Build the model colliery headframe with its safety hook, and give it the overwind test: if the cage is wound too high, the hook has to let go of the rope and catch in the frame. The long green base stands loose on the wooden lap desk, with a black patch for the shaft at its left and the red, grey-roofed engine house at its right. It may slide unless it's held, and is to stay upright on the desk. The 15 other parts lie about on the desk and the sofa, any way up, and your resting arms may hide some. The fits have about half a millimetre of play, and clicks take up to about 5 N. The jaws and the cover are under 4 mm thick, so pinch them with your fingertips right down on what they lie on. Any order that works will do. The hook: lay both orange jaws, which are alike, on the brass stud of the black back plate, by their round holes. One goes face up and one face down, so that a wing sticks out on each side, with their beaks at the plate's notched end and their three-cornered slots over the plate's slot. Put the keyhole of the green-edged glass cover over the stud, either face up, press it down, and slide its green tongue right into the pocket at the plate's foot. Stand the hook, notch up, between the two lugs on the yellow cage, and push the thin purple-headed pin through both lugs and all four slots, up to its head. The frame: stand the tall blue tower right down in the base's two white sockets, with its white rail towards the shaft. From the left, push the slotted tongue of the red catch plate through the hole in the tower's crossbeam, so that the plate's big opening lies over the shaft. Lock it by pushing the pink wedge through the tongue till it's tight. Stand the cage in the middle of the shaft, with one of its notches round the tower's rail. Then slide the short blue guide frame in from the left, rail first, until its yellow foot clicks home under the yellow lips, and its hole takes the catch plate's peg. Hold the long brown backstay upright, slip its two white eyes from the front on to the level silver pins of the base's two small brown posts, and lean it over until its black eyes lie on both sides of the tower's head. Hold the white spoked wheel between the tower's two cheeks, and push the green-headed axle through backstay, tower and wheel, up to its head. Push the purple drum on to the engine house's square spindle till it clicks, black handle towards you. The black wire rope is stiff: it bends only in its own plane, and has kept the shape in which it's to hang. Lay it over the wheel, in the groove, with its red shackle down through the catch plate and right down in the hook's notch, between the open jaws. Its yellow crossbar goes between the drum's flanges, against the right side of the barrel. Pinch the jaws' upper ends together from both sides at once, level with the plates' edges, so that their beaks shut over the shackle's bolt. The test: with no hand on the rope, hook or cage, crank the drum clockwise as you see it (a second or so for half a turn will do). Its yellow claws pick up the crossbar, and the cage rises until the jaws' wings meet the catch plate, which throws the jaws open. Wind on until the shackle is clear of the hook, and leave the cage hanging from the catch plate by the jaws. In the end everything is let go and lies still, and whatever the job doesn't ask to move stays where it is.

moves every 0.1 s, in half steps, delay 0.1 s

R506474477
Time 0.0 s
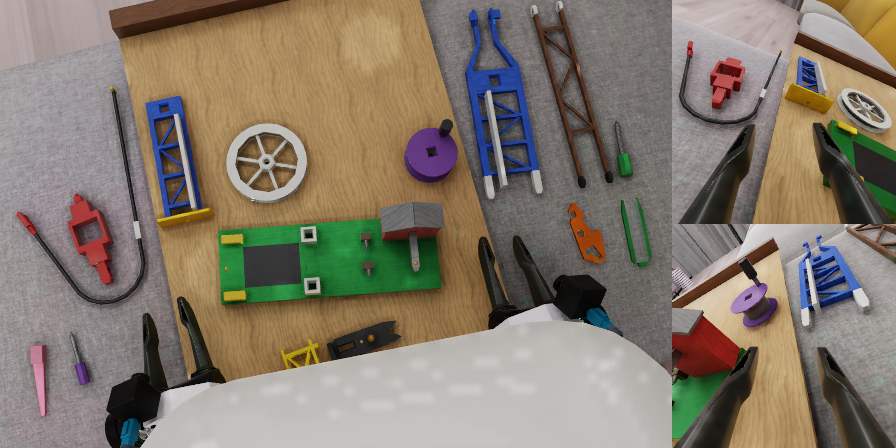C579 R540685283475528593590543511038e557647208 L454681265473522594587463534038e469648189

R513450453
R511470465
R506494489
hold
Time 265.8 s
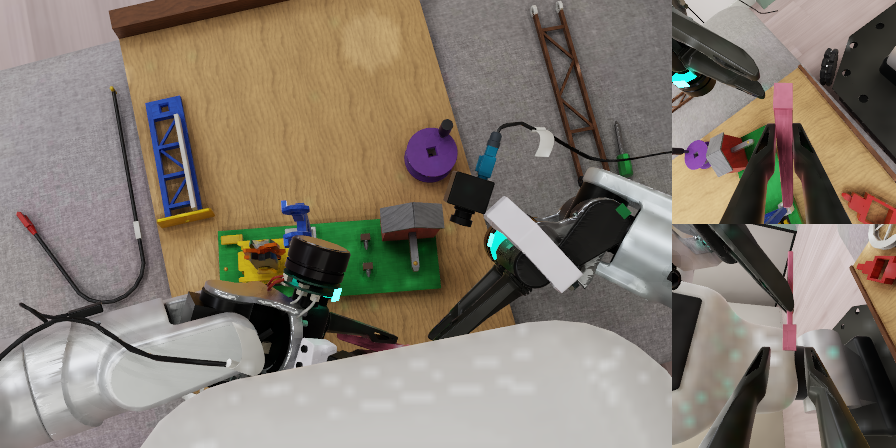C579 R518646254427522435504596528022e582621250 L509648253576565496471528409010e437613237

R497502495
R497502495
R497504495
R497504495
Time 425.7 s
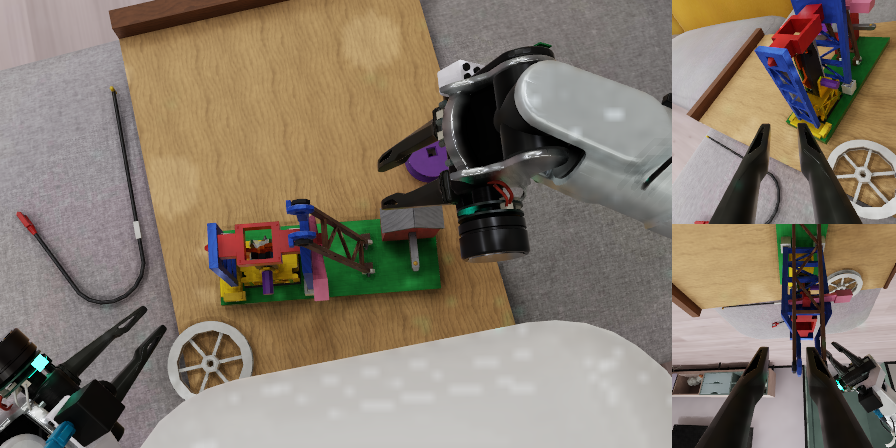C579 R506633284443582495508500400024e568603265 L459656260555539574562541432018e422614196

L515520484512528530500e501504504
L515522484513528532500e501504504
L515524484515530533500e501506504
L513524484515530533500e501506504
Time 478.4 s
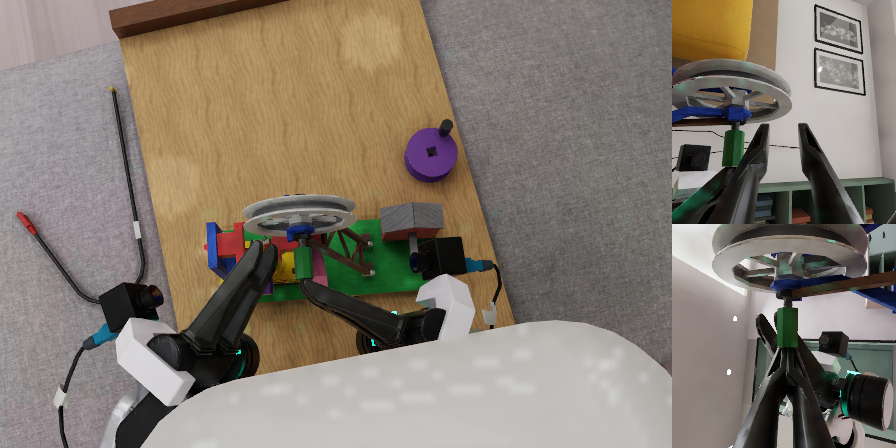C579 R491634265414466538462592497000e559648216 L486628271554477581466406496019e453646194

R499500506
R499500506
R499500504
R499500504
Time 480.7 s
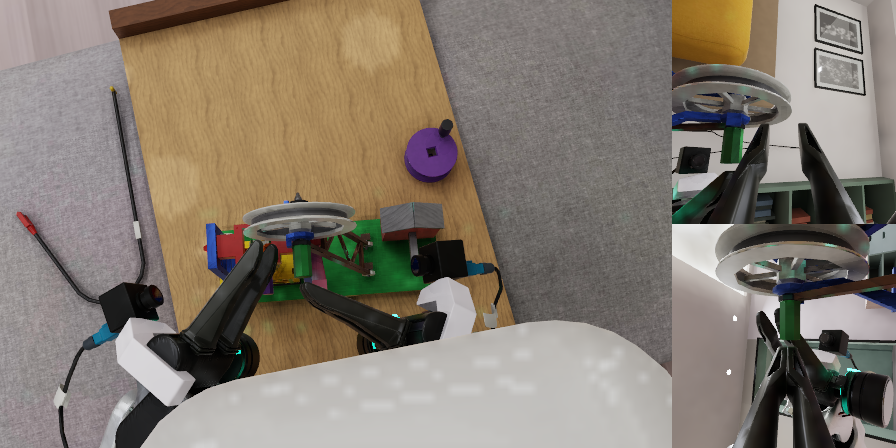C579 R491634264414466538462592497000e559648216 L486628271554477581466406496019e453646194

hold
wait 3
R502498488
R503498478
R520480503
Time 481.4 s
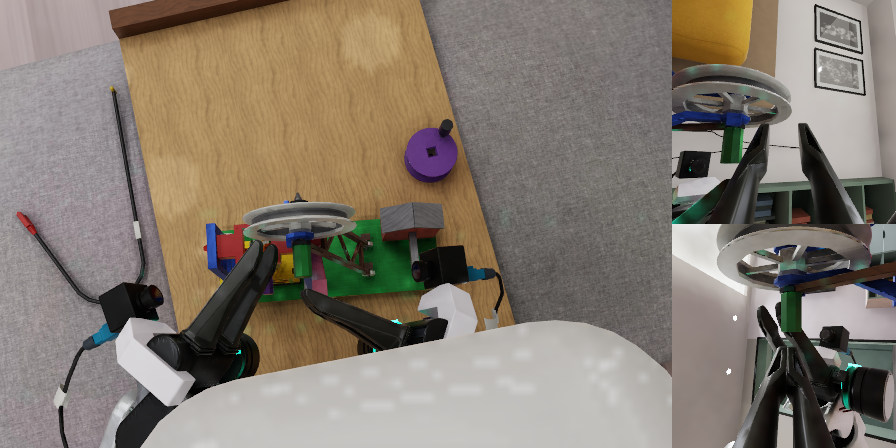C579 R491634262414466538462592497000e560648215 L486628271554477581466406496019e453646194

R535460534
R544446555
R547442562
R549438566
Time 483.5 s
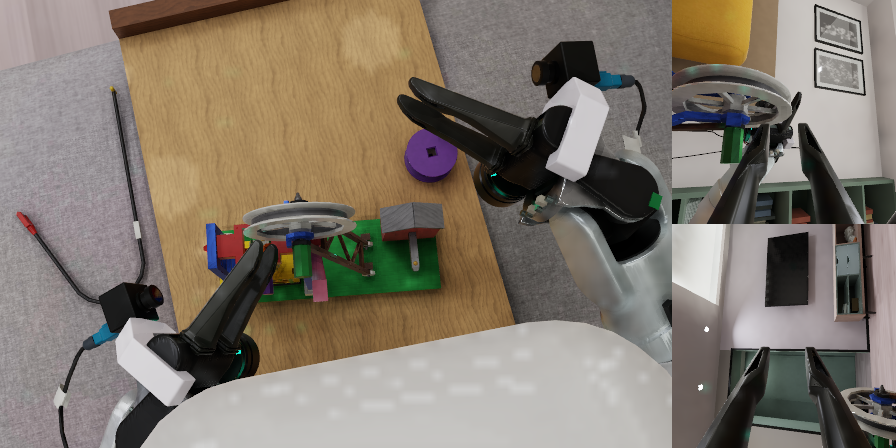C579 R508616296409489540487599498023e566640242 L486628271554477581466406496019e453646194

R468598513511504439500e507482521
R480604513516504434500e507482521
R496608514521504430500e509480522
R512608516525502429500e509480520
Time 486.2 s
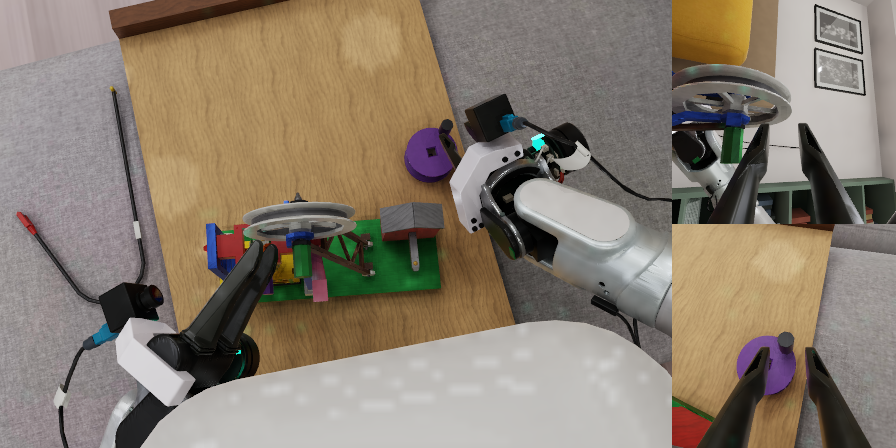C579 R528674309467565568590499544023e572627253 L486628271554477581466406496019e453646194

R497504504
R497504504
R496504501
R496504501
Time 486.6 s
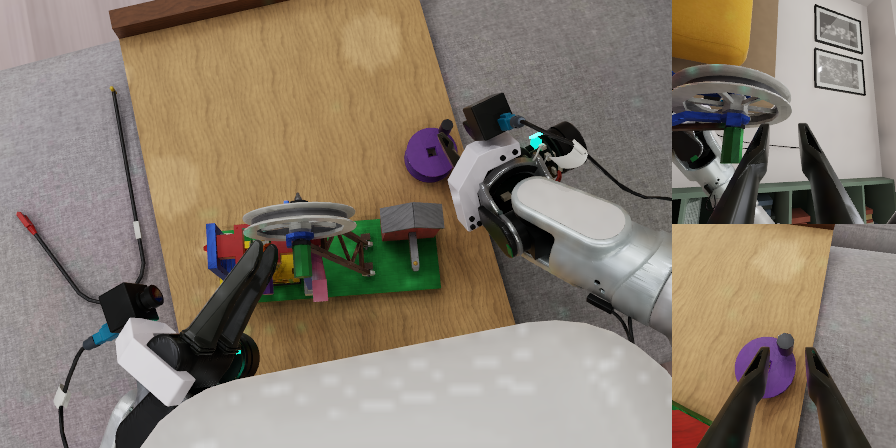C579 R528675309467565568590499544023e571628253 L486628271554477581466406496019e453646194

R497504504
R497504504
R496504501500498502500
R496504501
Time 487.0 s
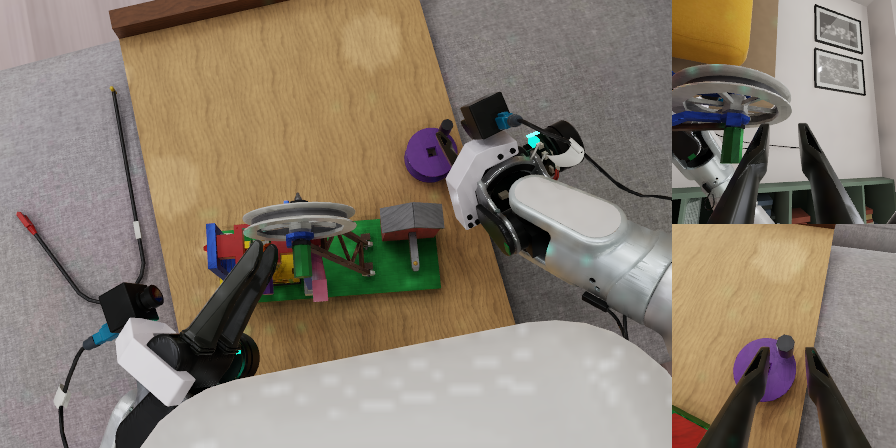C579 R528676310467565568590499544023e570628254 L486628271554477581466406496019e453646194

R498504502
R498504502
R498504502
R498504502
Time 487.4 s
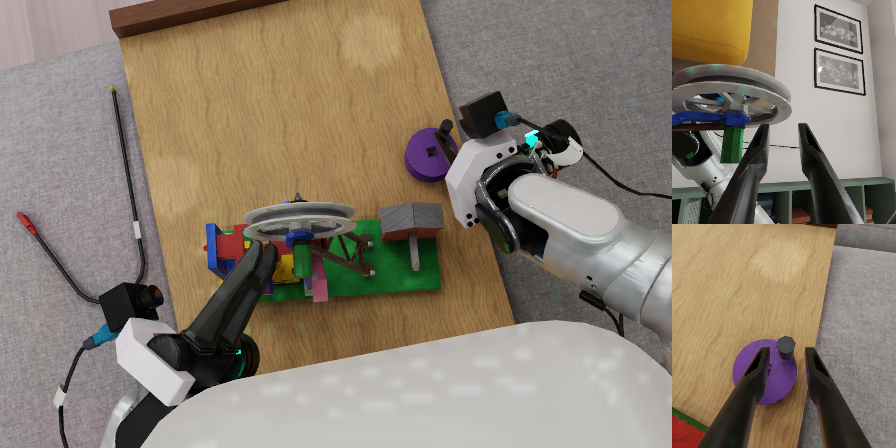C579 R527677310466565568589499545023e570629254 L486628271554477581466406496019e453646194

R498504502
R496504501
R495504503
R495504503
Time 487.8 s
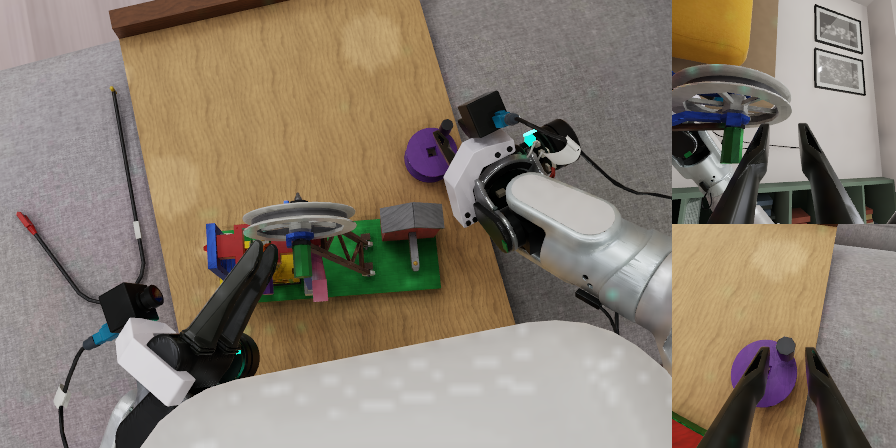C579 R527678311466565568589500545023e569629254 L486628271554477581466406496019e453646194

R497502504
R498504502
R498504502
R496504501
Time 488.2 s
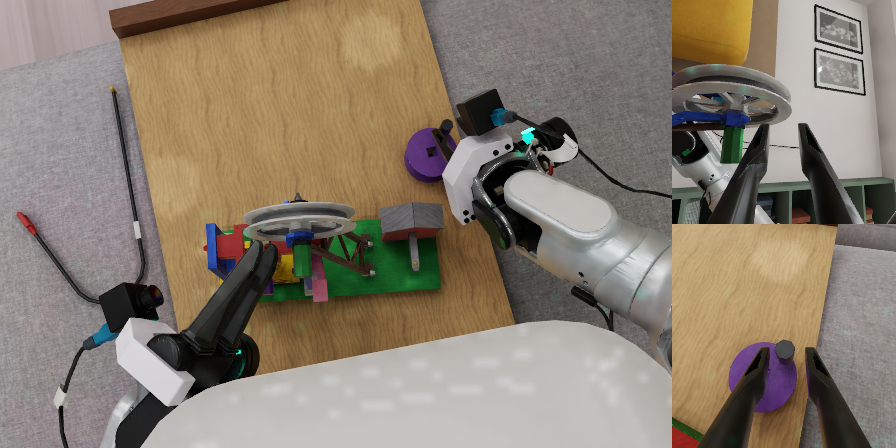C579 R527678311466565568589500545023e568629254 L486628271554477581466406496019e453646194

R495504503
R495504503
R498504502
R498504502
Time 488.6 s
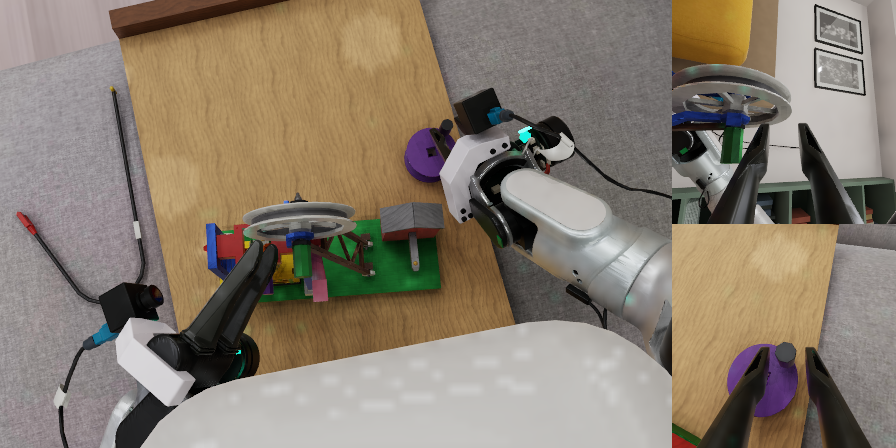C579 R526679312466565568589500545023e566630254 L486628271554477581466406496019e453646194

R498504502
R496502501500500500476
R498500502500500500476
R498500500500500500488
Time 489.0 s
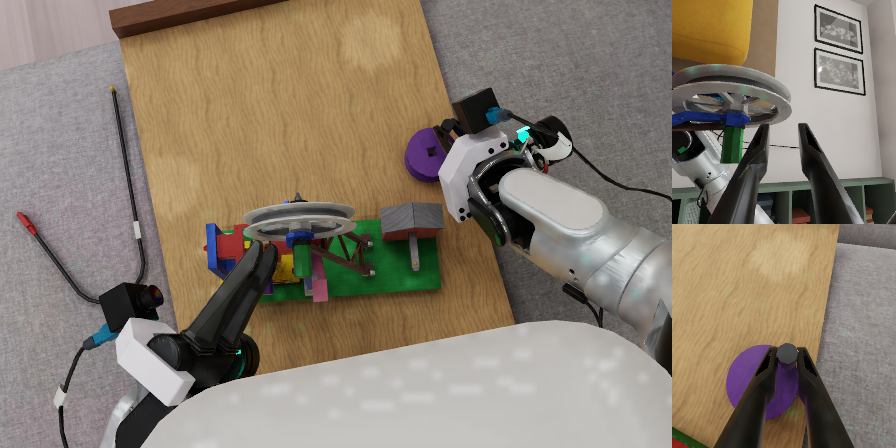C579 R526680312466565568589500545012e566630254 L486628271554477581466406496019e453646194

R500500500500500500488
R500500500500500500488
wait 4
R500488500 L500512500495500505481
R500476500 L500524498492500511481
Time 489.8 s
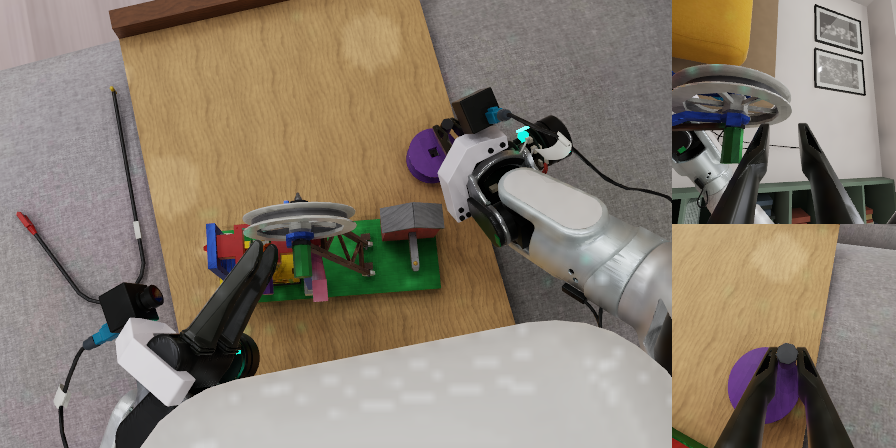C579 R526679312466565568589500545012e566630254 L486628271554478581466406496013e453646194

R500476502 L500522498493500509493
R505482497502496498490 L500524498491502509500
R507486493505494495490 L502528498488502510500
R509488491505494493490 L503532496488500512500
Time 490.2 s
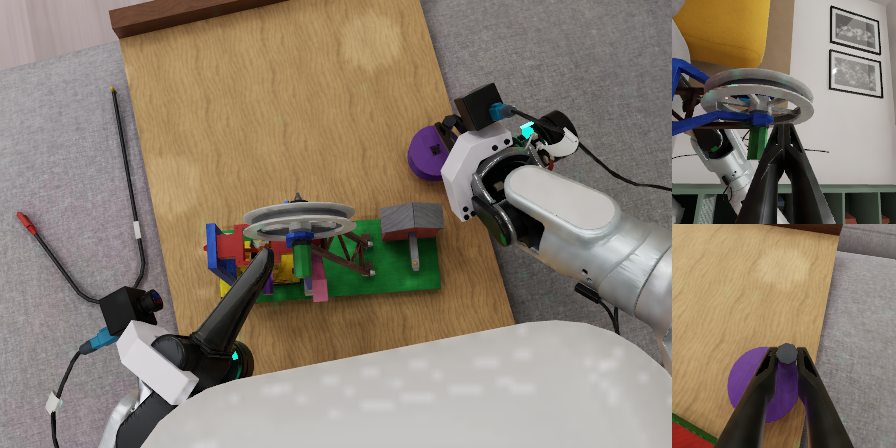C579 R526675311466565568588498547012e569628255 L486633271556486582473404502000e452645193

R508486489505492493490 L501532496488500512500
R509488491505494493490 L501528496490500511500
R510490489505492493490 L500528498490500511500
R510492487505490491490 L502532498488500512500
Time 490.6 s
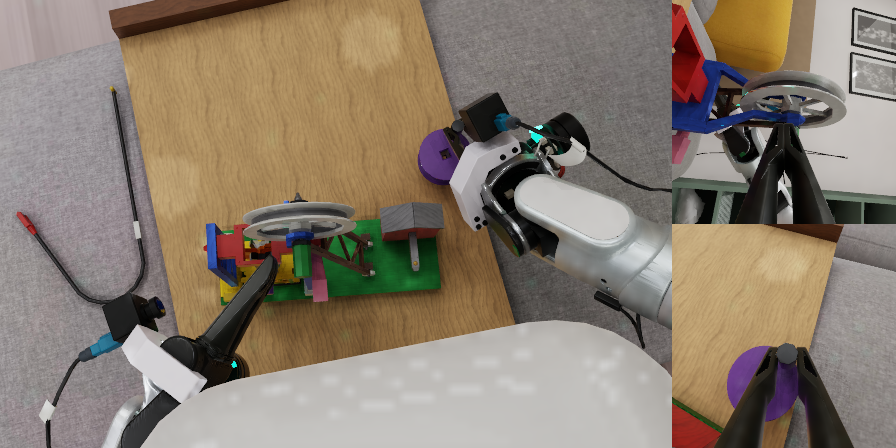C579 R528673309466564568586491551012e573626254 L486639270556497583481402510000e451645192

R512492486506490489490 L503532496488500512500
R512492486505490491490 L501530496488502512500
R512492488505490491490 L500528498490502511500
R512492488507490491490 L500526498490500511500
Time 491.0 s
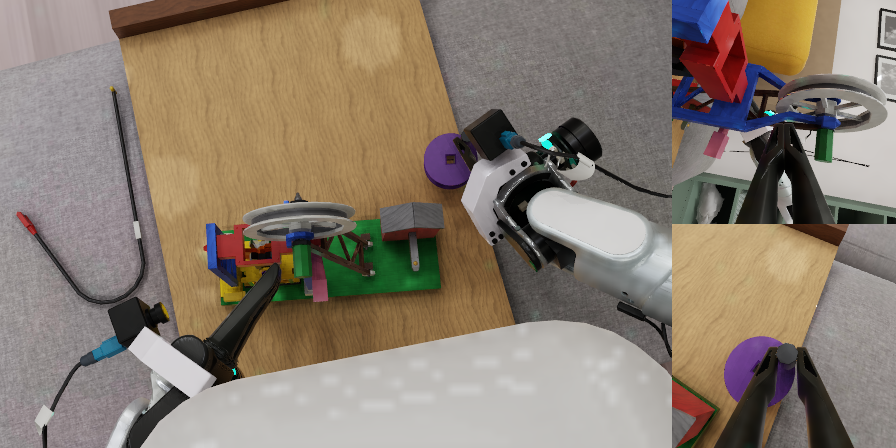C579 R530671306465564568581483557012e576624253 L486645269557509582490402518000e450644192

R510492485507490491490 L500528498488500512500
R512494486507490491490 L500530498488500512500
R512492486505490491490 L500530498490500511500
R510492487505490491490 L500528498490500511500
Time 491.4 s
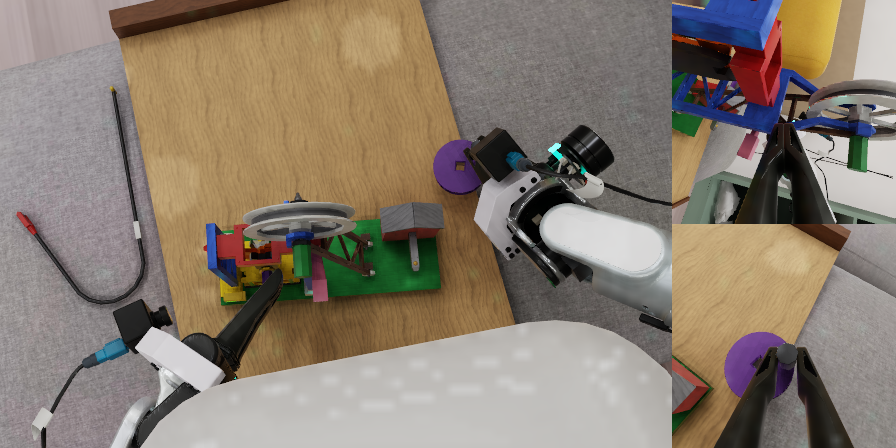C579 R533670303464563569574475562012e580621252 L487651269555520581498403526000e449644192

R510492487507490491490 L500528498490502511500
R512492486507490491490 L500528498490502513500
R512492486508490489490 L500530498490500513500
R512492488506490489490 L500530498490500513500
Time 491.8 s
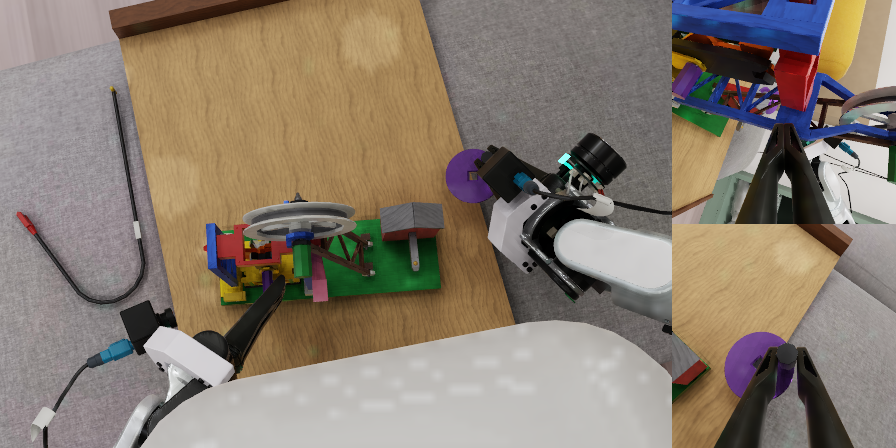C579 R535669300463562569567467566012e583619251 L487657268554530579506406533000e449644193

R510494487505492491490 L502526498490500511500
R510492487505492493490 L502526498490500511500
R512492486505490491490 L500528498488500510500
R512492486508490489490 L500528500488500510500
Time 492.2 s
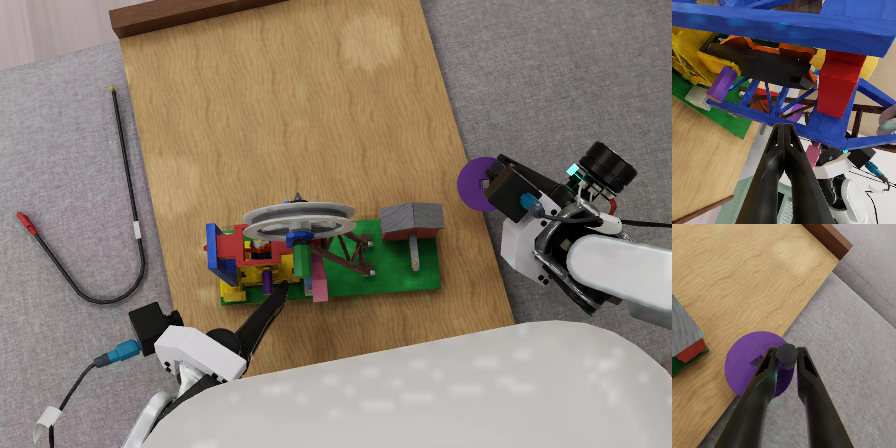C579 R537667298463562569560459569012e585617250 L487663268551541576513409540000e449644194

R510494485507490491490 L500528500490502513500
R510494487505490493490 L500526498490502511500
R510494485505490491490 L500526498490500511500
R508492485508490489490 L502528498490500511500
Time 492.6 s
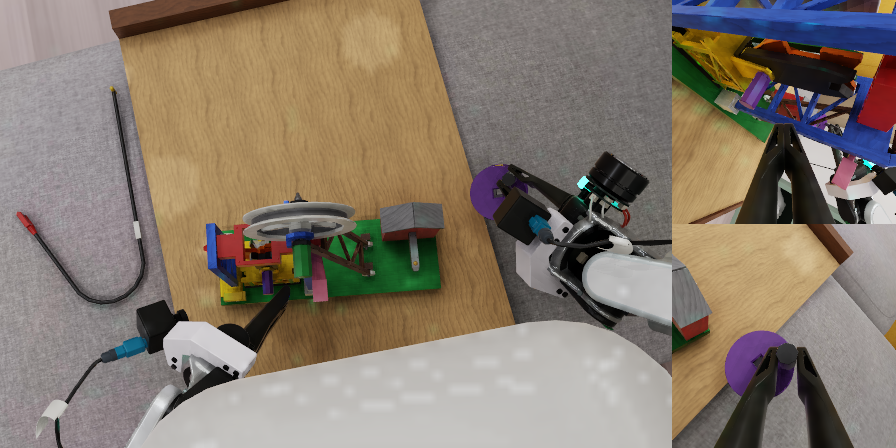C579 R539666295461561569552452571012e588614248 L487669267548551572521414547000e450645196

R508494485507490491490 L502530498490500511500e493500517
R508494485505490491490e512496486 L500530500488500512500e493498519
R508494487505490491490 L498526500490502513500
R506498485505490491490 L500524500490500511500
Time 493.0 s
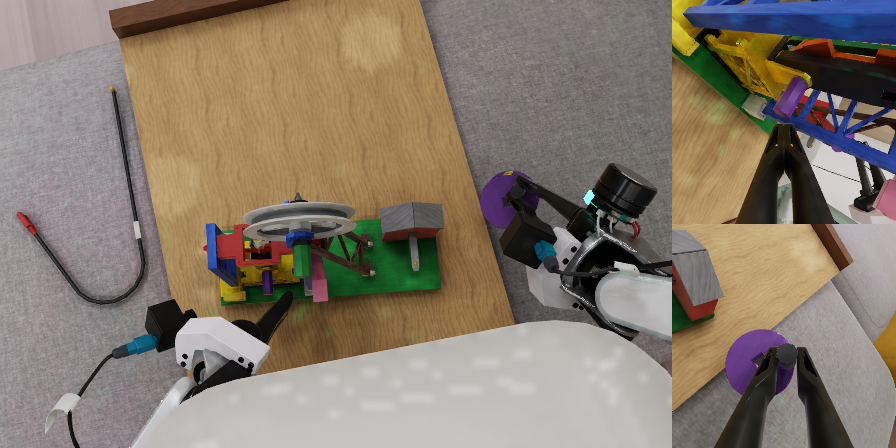C579 R541665292461560569542445572012e590613246 L487675267543560567528420553000e449645198

R505498481508490489490 L500528502490500511500
R505498479508488489490 L501528504490502511500
R507498481506488489490 L499528504490502513500
R504500488503492492490 L500516502493500507500
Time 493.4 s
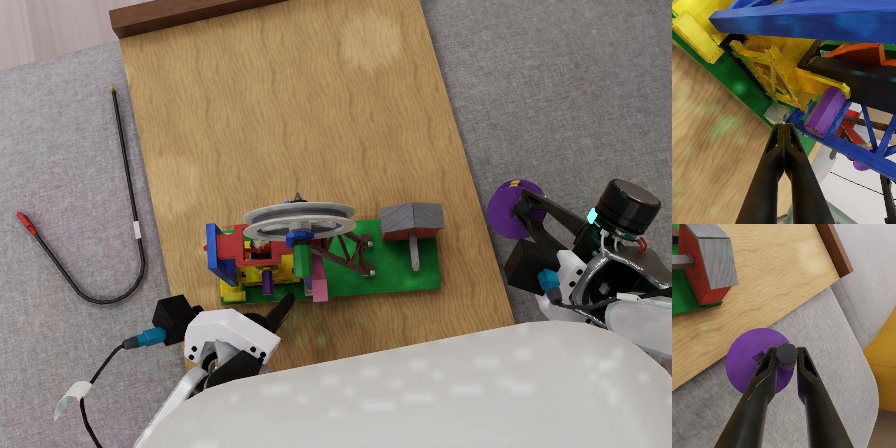C579 R542664288460560569531438572012e591611244 L487681267538568562535427559000e451645201

R500500484505490491490 L499516506
R500500476510484485490 L498522512e493496521
R502500472510484485490 L498522512e492496523
R498502471508486485490 L497512508
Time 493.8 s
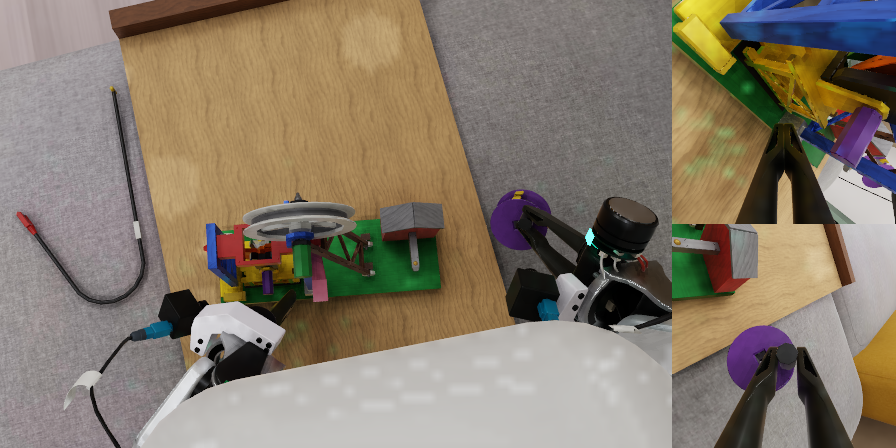C579 R542664284458559569519432570012e592610243 L486685268537570561536429561000e451645204

R496504473508486485490
R494506473510484485490
R497504481505490491490
R495506481503490492490
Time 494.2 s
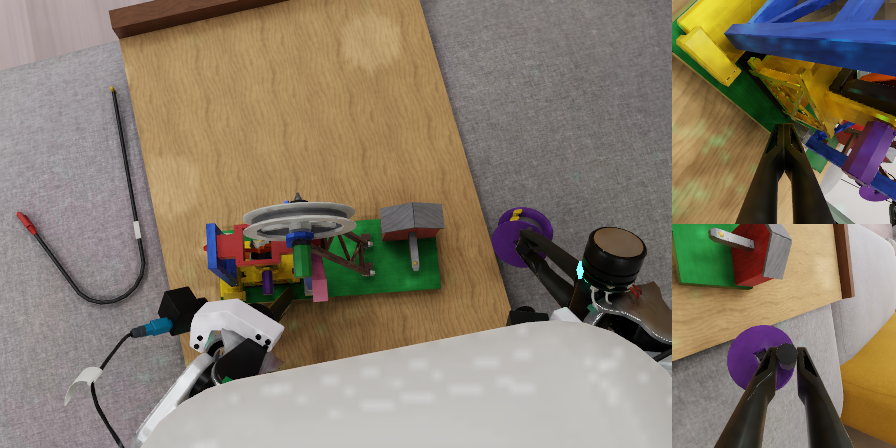C579 R541665279457559569504425567012e593610242 L486686269537571561536429561000e450645205

R491506476508486487490
R490508472508484485490 Le489494508
R491506480505490491490 Le486494510
R491506480505490491490
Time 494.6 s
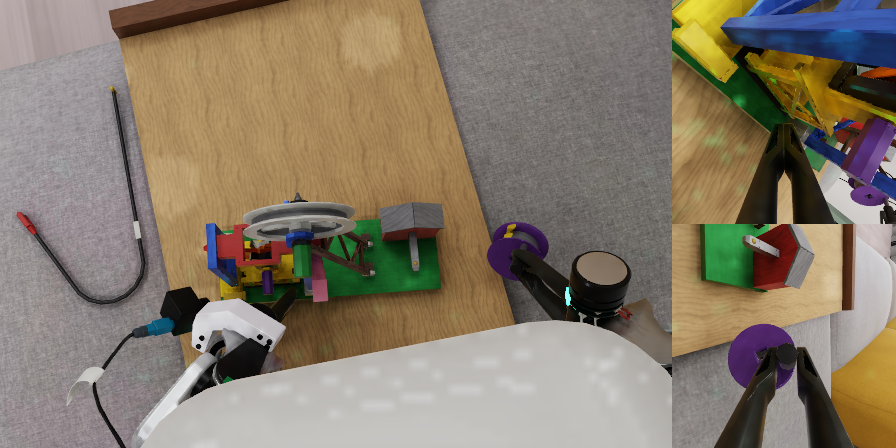C579 R540666275456559568491422562012e593611242 L487686269537570561536429561000e450645206

R490508474508486489490
R490508470508484487490
R491506478503488490490
R491506480505490491490
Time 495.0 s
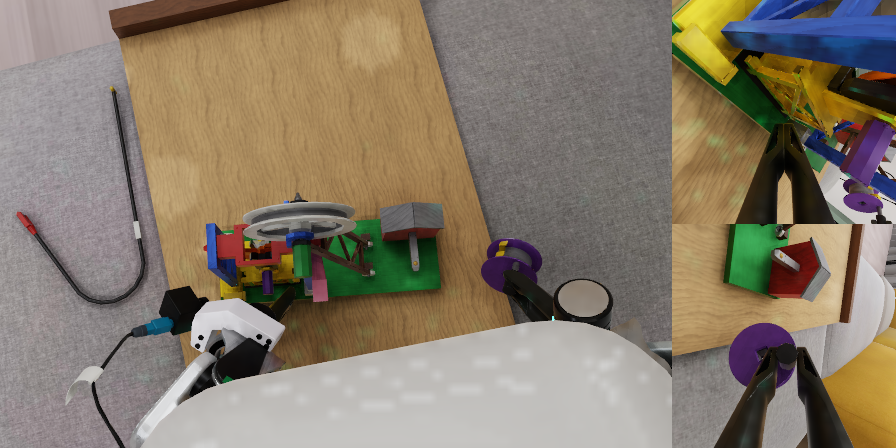C579 R538667270455559567479420556012e592613242 L486686269537570561536429561000e449645206

R489508476508486487490
R488508470508484487490 Le488492510
R493506479505490491490 Le486492512
R493506479505490491490
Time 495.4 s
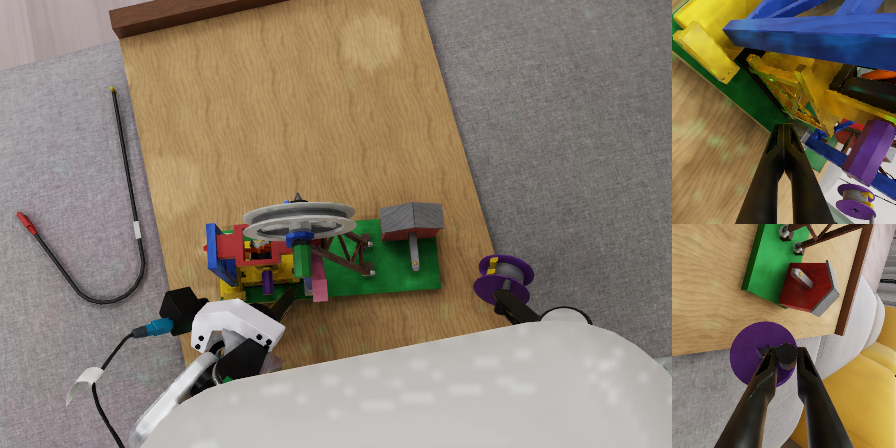C579 R536668266454559566467419549012e592614242 L486686269537570561536429561000e448644207

R489506476508486487490
R488508472508484485490
R491506478505490491490
R491506478505488491490
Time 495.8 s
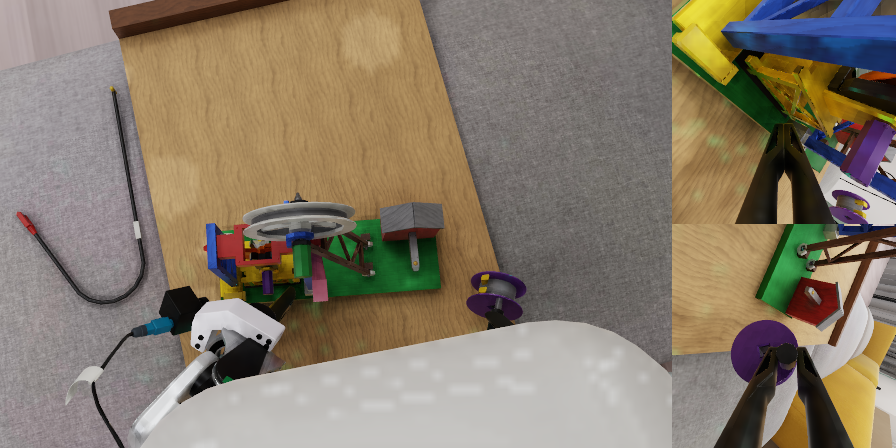C579 R535670261453559565455420540012e591616242 L486686269537570561536429561000e448644208

R489508476508484487490
R488508474508484485490 Le488492510
R491504482505490491490 Le488492512
R486504486505488491490
